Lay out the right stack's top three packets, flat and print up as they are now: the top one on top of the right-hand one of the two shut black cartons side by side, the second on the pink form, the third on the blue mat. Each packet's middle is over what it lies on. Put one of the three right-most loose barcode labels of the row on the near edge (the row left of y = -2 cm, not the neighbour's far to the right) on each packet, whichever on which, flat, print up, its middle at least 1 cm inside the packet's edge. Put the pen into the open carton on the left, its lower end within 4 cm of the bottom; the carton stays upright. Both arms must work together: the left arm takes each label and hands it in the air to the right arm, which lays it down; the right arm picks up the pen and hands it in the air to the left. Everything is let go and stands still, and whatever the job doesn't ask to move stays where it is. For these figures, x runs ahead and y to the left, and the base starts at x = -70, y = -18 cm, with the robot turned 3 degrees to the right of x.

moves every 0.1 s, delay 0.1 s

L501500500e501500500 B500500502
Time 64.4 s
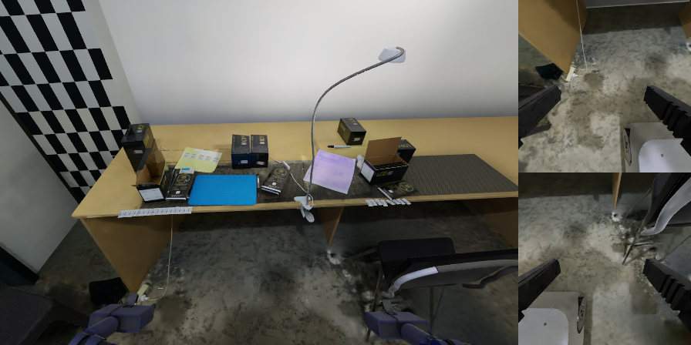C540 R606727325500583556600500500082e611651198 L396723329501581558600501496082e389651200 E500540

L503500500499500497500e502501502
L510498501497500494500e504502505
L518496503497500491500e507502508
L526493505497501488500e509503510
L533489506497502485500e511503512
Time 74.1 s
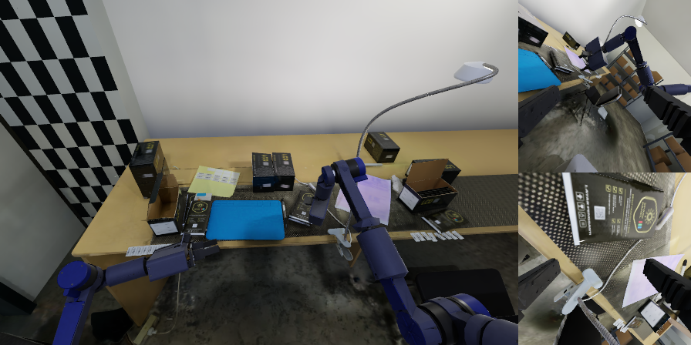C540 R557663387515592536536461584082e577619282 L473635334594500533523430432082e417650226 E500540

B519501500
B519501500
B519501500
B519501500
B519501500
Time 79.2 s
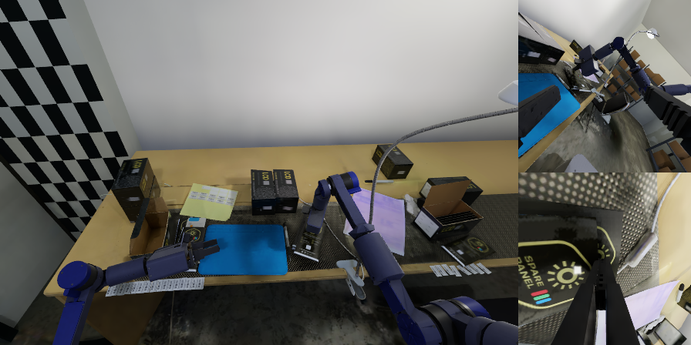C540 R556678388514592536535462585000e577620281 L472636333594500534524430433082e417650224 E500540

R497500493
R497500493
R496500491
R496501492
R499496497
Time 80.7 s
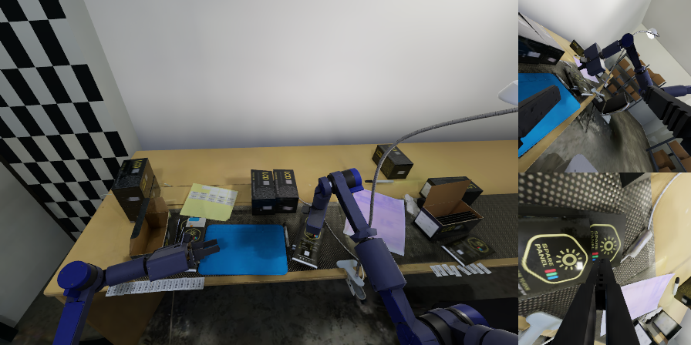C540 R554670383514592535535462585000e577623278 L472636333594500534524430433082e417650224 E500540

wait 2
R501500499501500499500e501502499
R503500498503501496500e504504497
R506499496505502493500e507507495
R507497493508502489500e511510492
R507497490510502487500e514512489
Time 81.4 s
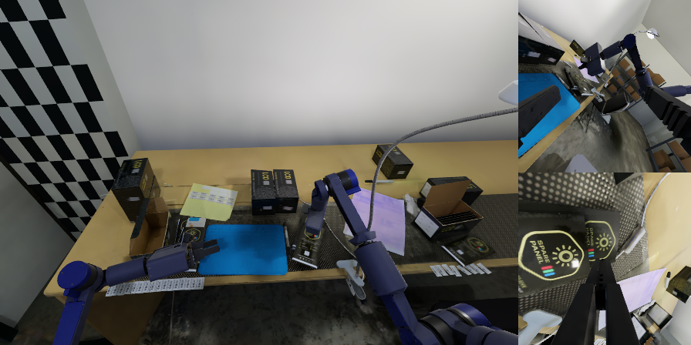C540 R555669382522589541534454582000e579624277 L472636333594500534524430433082e417650224 E500540

R504496487513501486500e517514487
R500495483515499486500e521515485
R495495478517497487500e523516484
R489495474519496489500e525515483
R483497468519494491500e525514483
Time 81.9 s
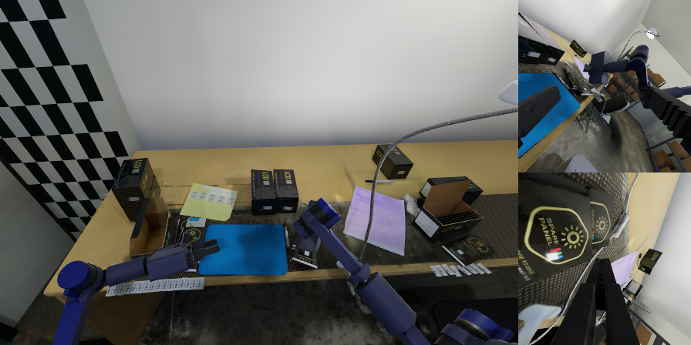C540 R554666372541564565518424563000e590632269 L472636333594500534524430433082e417650224 E500540

R479498462519492494500e526513483
R477499458517491497500e526511483
R477501455515490499500e525509484
R477502455513489501500e523508485
R480503457511489503500e521506487
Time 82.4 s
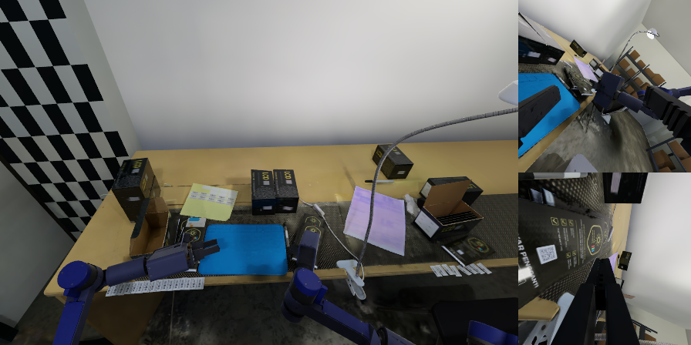C540 R542665351531538587507408538000e601637261 L472636333594500534524430433082e417650224 E500540

R484502462508491503500e517504489
R488502470505493502500e512503492
R493501482503496502500e507502495
R497501492e503501498
R499501498
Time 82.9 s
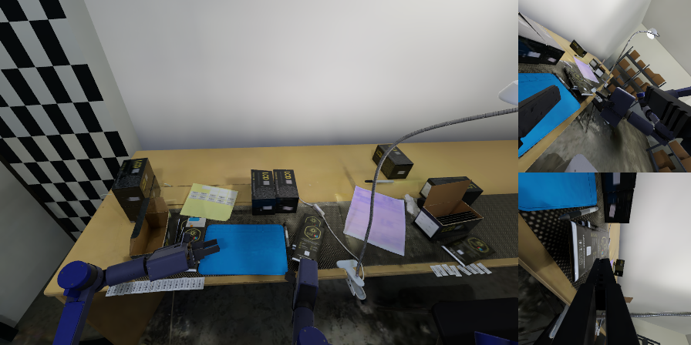C540 R537666339521531593507405530000e607639257 L472636333594500534524430433082e417650224 E500540

hold
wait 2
R501505500503500500514
R501511501506500499508
R501514501507499498500
R500513501507499498500
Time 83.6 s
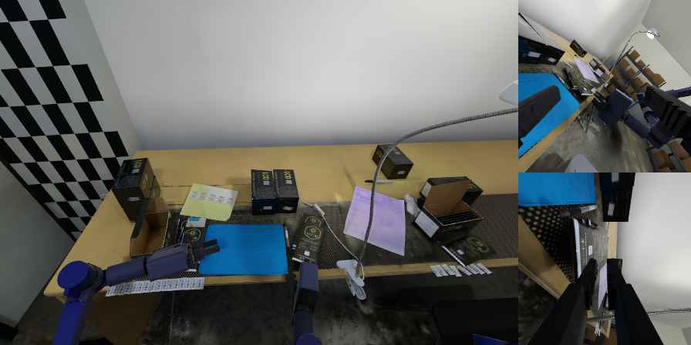C540 R538668339521525594506403524008e607640256 L472636333594500534524430433082e417650224 E500540

R501513501507500498509
R500513501507500499509
R500513501506499498509
R500513501506499498505
R501511505506500499506
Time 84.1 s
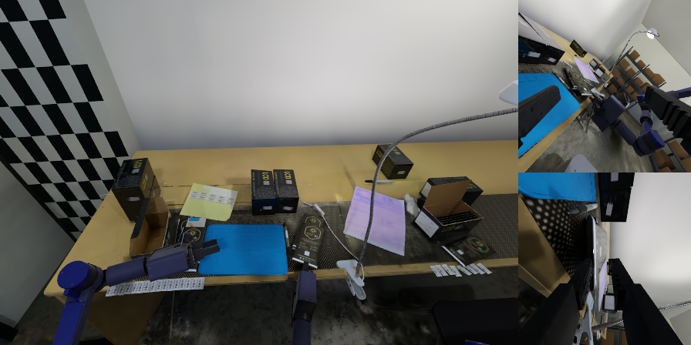C540 R538675340521512597503401512019e605641254 L472636333594500534524430433082e417650224 E500540

R502509508505500499500
R502505510
R502502512
R502500513
R503500513
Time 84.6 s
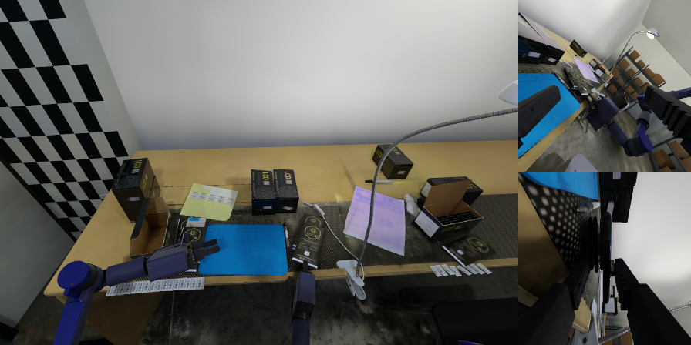C540 R539679344521507598502400507024e602641255 L472636333594500534524430433082e417650224 E500540

R501500507500500500476
R500500502500500500476
R500500500500500500489
R500500500500500500492
R500501500500500500492
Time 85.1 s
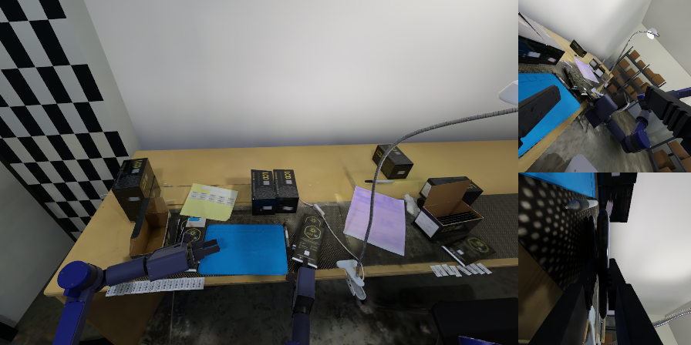C540 R540679347521506598502400506009e602640256 L472636333594500534524430433082e417650224 E500540

R500501500500500500492
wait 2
R500495499504500499492
R500489498509500498492
R500487499507499498492
R499486500503499499492
R500487499
R500487500
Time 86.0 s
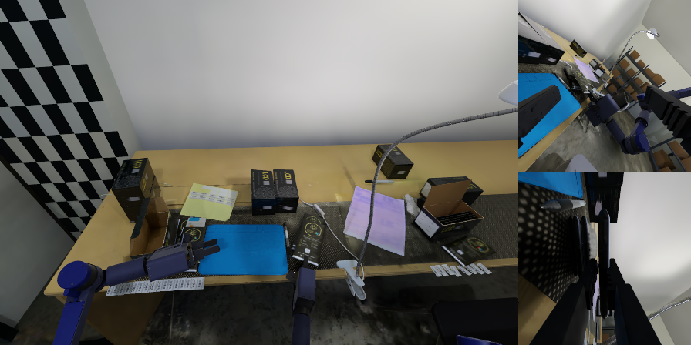C540 R540674347521498598500400498008e602640256 L472636333594500534524430433082e417650224 E500540

R500487500
R500487500
R501487500
R500487500499500500492
R500487501
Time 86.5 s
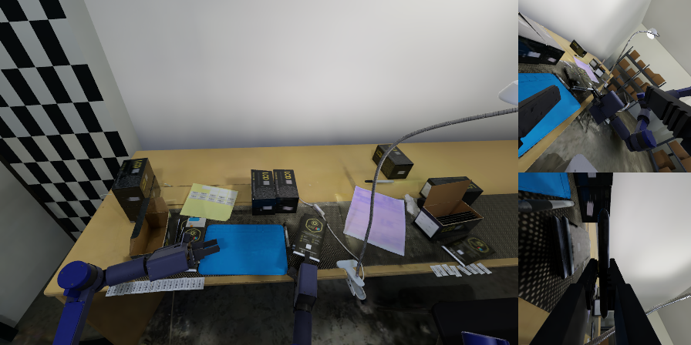C540 R539667346520499598500400499008e604639258 L472636333594500534524430433082e417650224 E500540

R501486501
R500487500
R500487500
R500487500500501501492
R501487500
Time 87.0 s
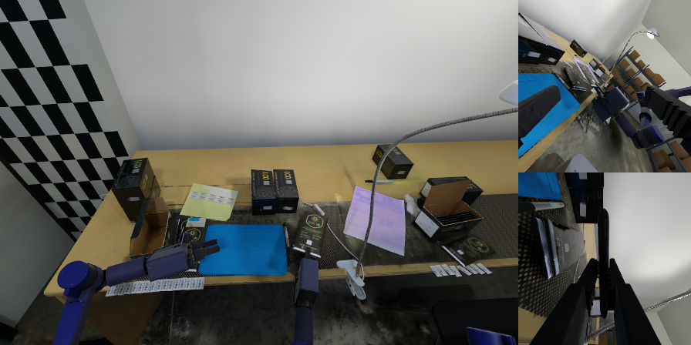C540 R539661346520499598500400499008e607638259 L472636333594500534524430433082e417650224 E500540

R501487500499500500492
R500486501
R500486501
R501487500
R501493500
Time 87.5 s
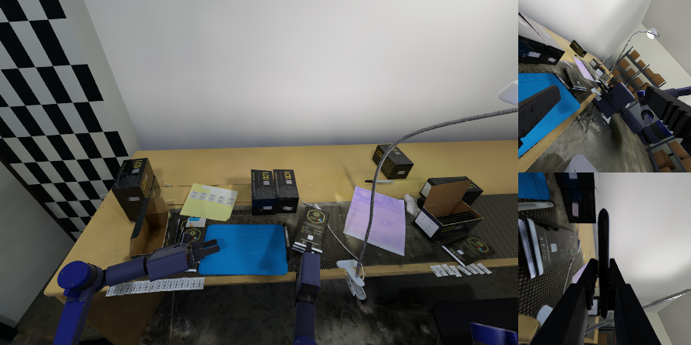C540 R539654346521501598500400501008e608637261 L472636333594500534524430433082e417650224 E500540

R500498500
hold
hold
R499499505e500499501
R495500518498498499492e498497505
R491502534497496497492e496494510
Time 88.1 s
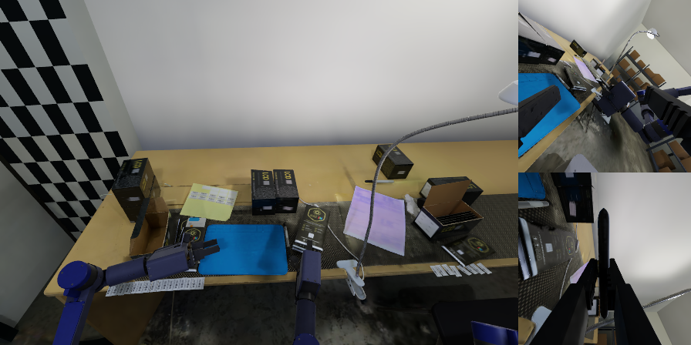C540 R539653348520501598500400501008e608636262 L472636333594500534524430433082e417650224 E500540

R488502549496495496492e492492514
R486501559495495497492e489490517
R485499564494494499492e487488519
R485496566494492500492e488486520
R487493564495492501492e488485520
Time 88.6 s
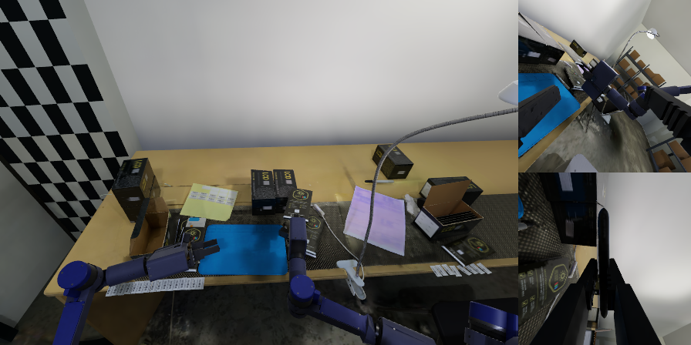C540 R532654377509510599495401511008e603632270 L472636333594500534524430433082e417650224 E500540

R488490558496493503492e488485519
R489488550496493504492e489486517
R491487541497494504492e491487514
R494489530498495504492e493490511
R496493518499497502492e496494506
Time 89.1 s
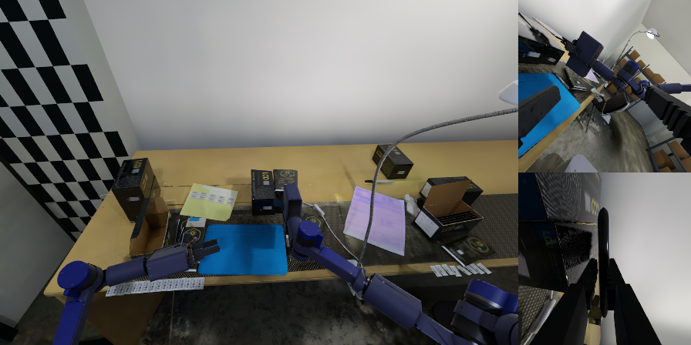C540 R526649403496517598499402517008e598625278 L472636333594500534524430433082e417650224 E500540

R499497507e498497503
hold
hold
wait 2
R500505500
R500510500
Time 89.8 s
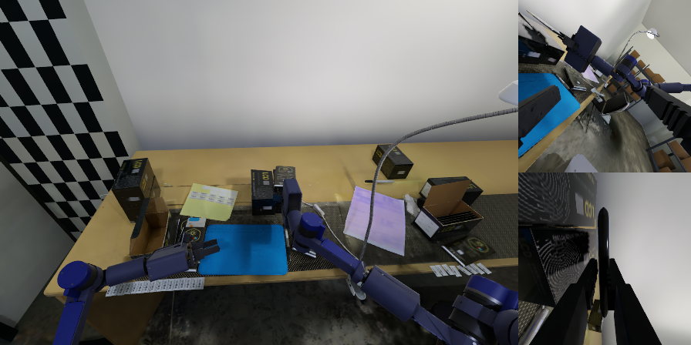C540 R526648407494518598499402518008e597623280 L472636333594500534524430433082e417650224 E500540

R500512500
R500512500
R500512499
R499512499
R499510500494500500514
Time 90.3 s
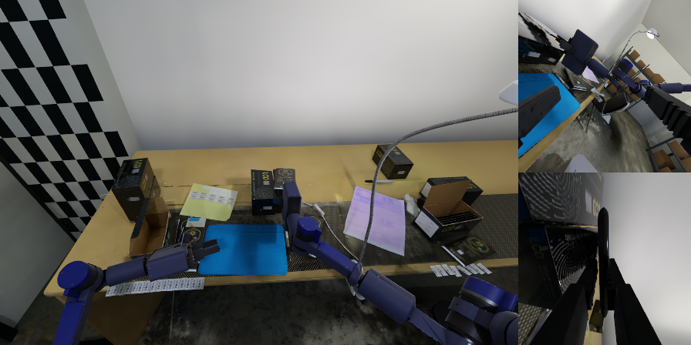C540 R526653407494517598499401517008e595624279 L472636333594500534524430433082e417650224 E500540

R500508500487500499512
R500506495490500500507
R501502492495500501500
R501502494
R501501494
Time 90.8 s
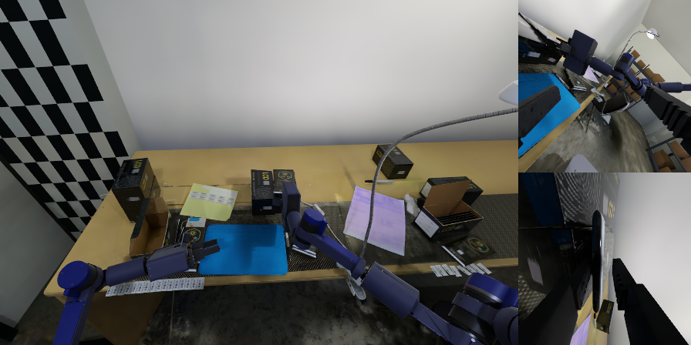C540 R525656405494531595499405531020e597623281 L472636333594500534524430433082e417650224 E500540

R500500492
R500500491
R501498491
R501495491
R501491494
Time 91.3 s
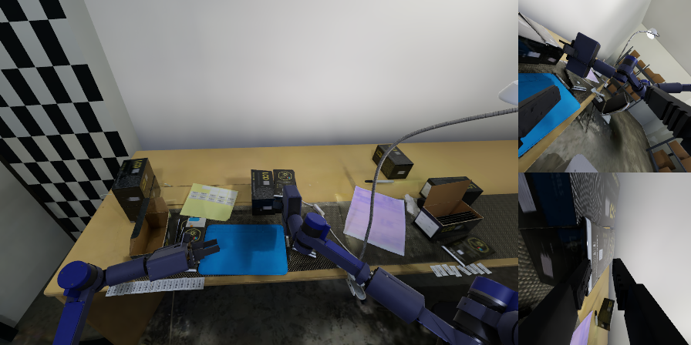C540 R526655401494531595499405531020e600624280 L472636333594500534524430433082e417650224 E500540

R501489497
R500488498
R500487498
R500493499
hold
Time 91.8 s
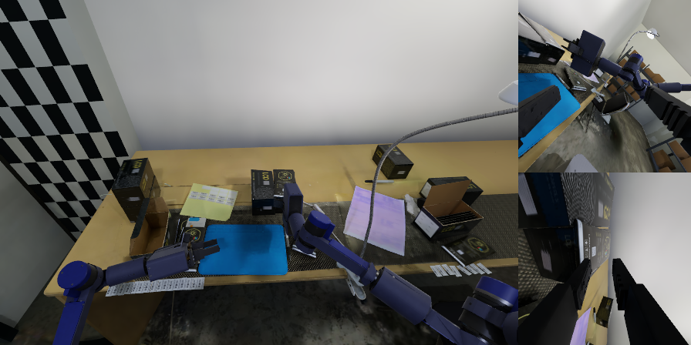C540 R526651399494531595499405531020e602624280 L472636333594500534524430433082e417650224 E500540

hold
hold
R506500503499503500500e498500500
R523501510494509500500e492499501
R541506514487516501500e485499502
R551514510480521503500e478498503
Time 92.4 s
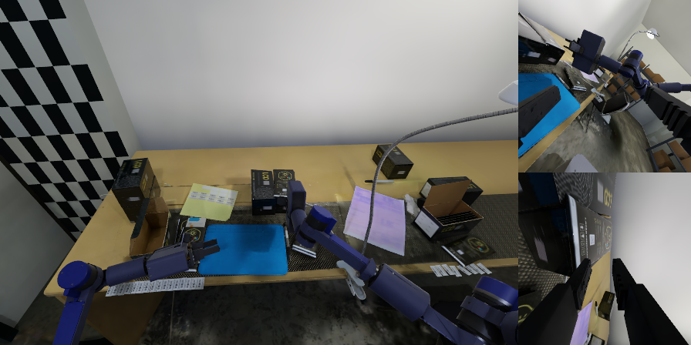C540 R533651401503538593502407538020e599623280 L472636333594500534524430433082e417650224 E500540

R551523499474522504500e474496504
R543530486470519507500e474495504
R529532474469514509500e476495503
R515529468471509510500e479495502
R503522470476506510500e483496502
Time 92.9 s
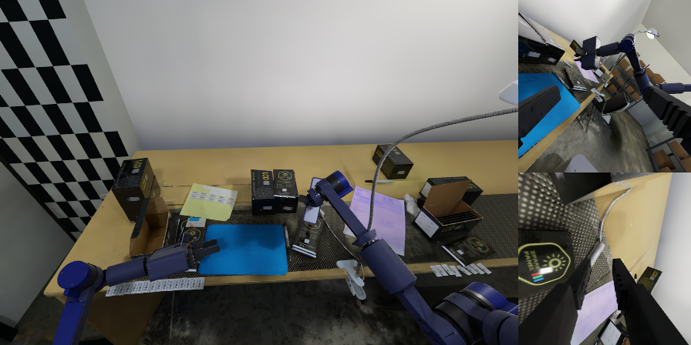C540 R554664396522579558527438574020e588621282 L472636333594500534524430433082e417650224 E500540

R498513480486503507500e489497501
R498505492495501503500e497500500
R500501498
hold
hold
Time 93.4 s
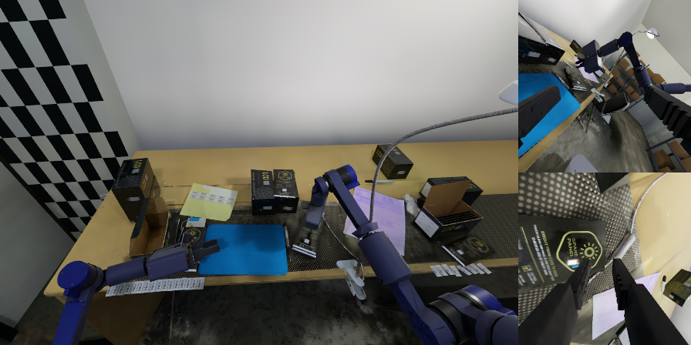C540 R555669389517589542534455582020e583620283 L472636333594500534524430433082e417650224 E500540

hold
R502503504
R504506509
R505507510500500500491
R504505510500500500491
R504506510500500500492
R504506511500500500495
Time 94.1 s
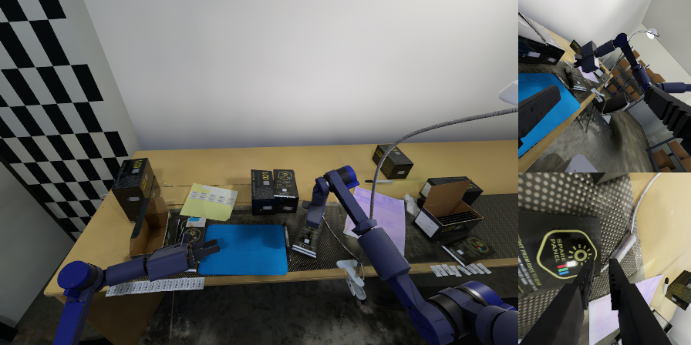C540 R557673393517589542534455582012e583617285 L472636333594500534524430433082e417650224 E500540

R504507510500500500495
R504507510
R504509508500500500496
R503509507
R502511505
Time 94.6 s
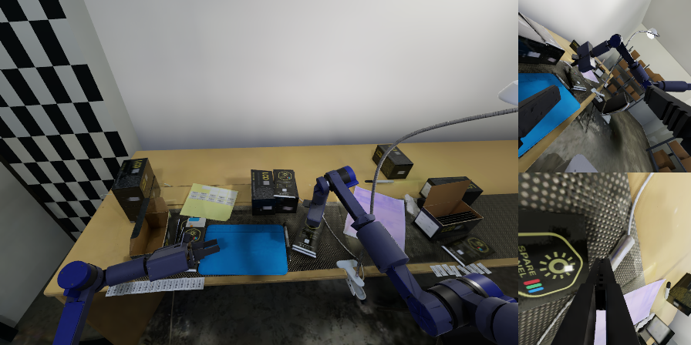C540 R559677397517589541535455582000e583614287 L472636333594500534524430433082e417650224 E500540

R501512503
R498508497
R497504492
R495502489
R495502487
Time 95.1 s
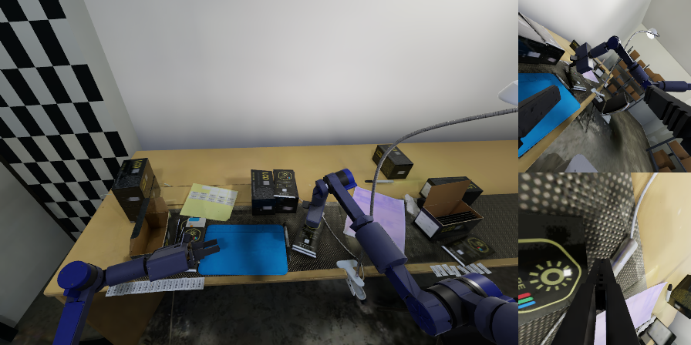C540 R558680396517589542534455582000e582615287 L472636333594500534524430433082e417650224 E500540

R495500488
R495500488
R495500488
R495500488
R496500488
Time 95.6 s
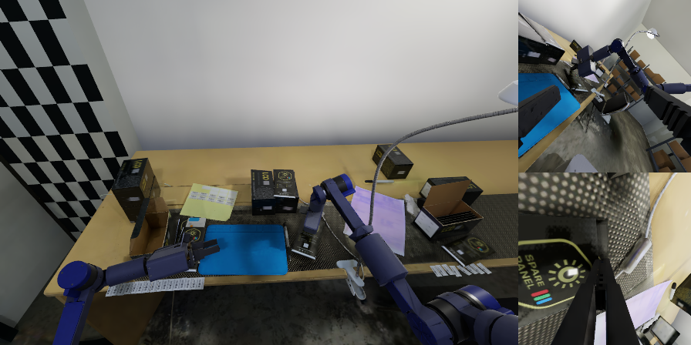C540 R555679391517589542534455582000e583620283 L472636333594500534524430433082e417650224 E500540

R495500488
R495501488
R495501488
R497500492
R498500493
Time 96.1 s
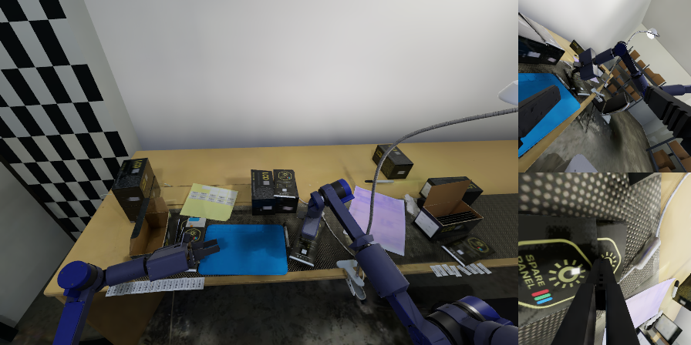C540 R552679385517589542534455582000e583624279 L472636333594500534524430433082e417650224 E500540

R497500492
R497501493
R499496498
R501492502
R501490502
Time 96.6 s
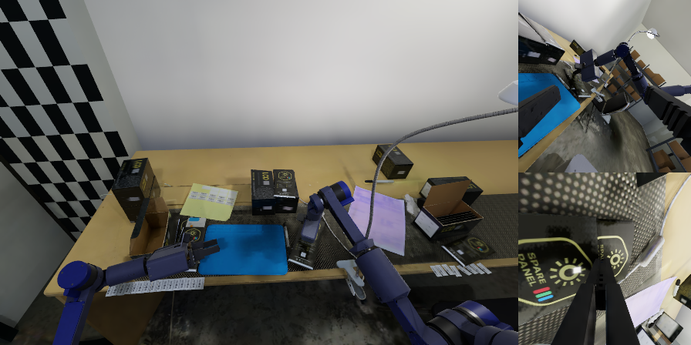C540 R552679382517589542535455582000e583625277 L472636333594500534524430433082e417650224 E500540

R501490502
R500490501
R500490499
R500489498
R499489499
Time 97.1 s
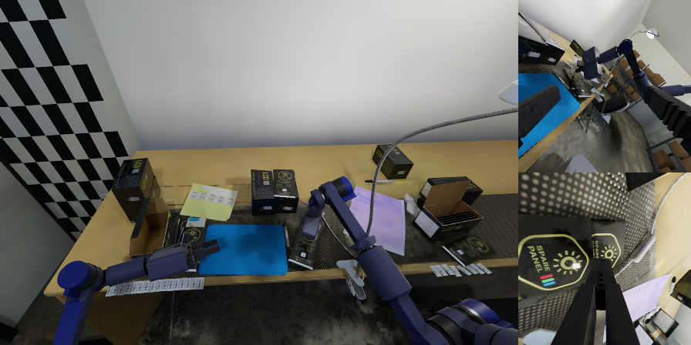C540 R552674382517589541535455582000e583625278 L472636333594500534524430433082e417650224 E500540

R499494500
hold
hold
hold
R501500499500500499500e502501499
R502501495502500496500e504503497
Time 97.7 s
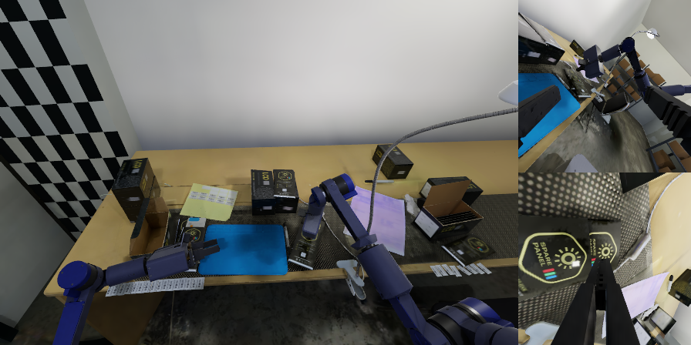C540 R552672382518589541534455582000e584625278 L472636333594500534524430433082e417650224 E500540

R502502491505501492500e506507493
R502502487508501489500e509509490
R499501482511500487500e512512488
R497499477514499486500e515513486
R492498473517498487500e517513485
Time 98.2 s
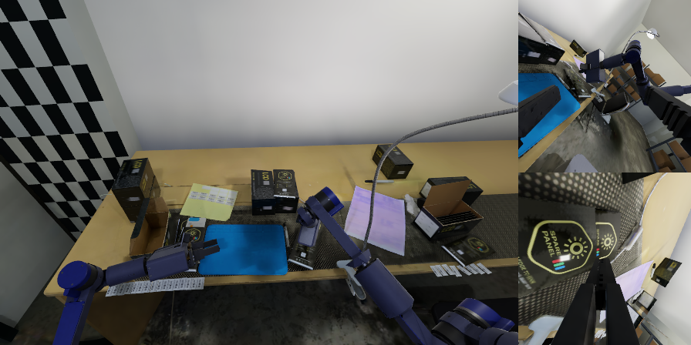C540 R552671375535575556524435572000e588629274 L472636333594500534524430433082e417650224 E500540

R487497469518496489500e518513484
R483496464519494492500e519512484
R480497460519493495500e520511484
R478497457518491497500e518510485
R477497456516490499500e517508487
